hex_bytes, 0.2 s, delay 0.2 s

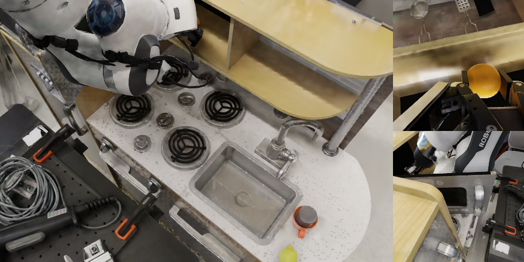R -17 641 658, 35 69 63, -75 -20 64, 40. Camera 913, 0 87 50, 100 0 0

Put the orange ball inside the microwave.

7FD80180B800800800FDF
